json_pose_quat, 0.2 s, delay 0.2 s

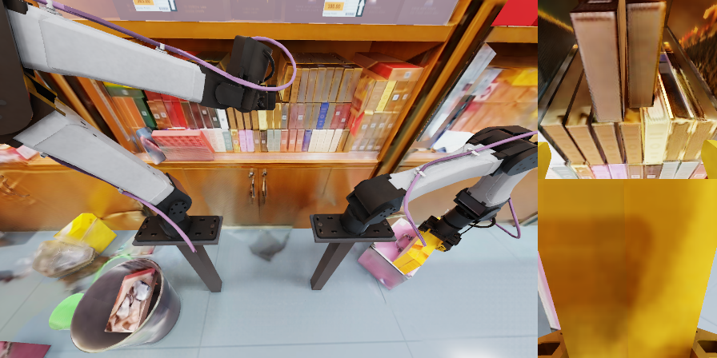R 69 -639 285, 1 0 -100, -84 -55 -1, 50. L 306 45 748, 96 0 -27, -1 -100 -2, 92. Camera -252 5 928, 73 -3 -69, -2 -100 1
{"right": {"position": [0.069, -0.639, 0.285], "rotation": [0.000, -0.879, 0.476, -0.005], "gripper": 0.050}, "left": {"position": [0.306, 0.045, 0.748], "rotation": [0.005, -0.798, 0.008, -0.603], "gripper": 0.092}}

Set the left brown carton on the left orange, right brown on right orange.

{"right": {"position": [0.067, -0.637, 0.272], "rotation": [0.001, -0.879, 0.476, -0.005], "gripper": 0.009}, "left": {"position": [0.353, 0.045, 0.742], "rotation": [0.006, -0.798, 0.009, -0.602], "gripper": 0.093}}
